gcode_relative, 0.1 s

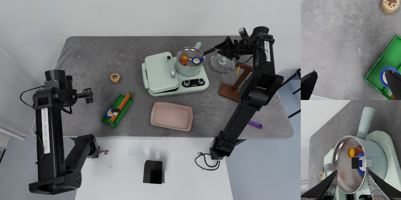R 482 -329 221, 52 65 -55, -4 -62 -78, 39. L 181 340 219, 48 10 -87, 21 -98 1, 88. Camera -177 5 860, 49 2 -87, 2 -100 -1

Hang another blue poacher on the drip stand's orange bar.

T1 G91 G1 X0.0 Y0.0 Z0.0 A0.0 B0.0 C0.0 S40.5
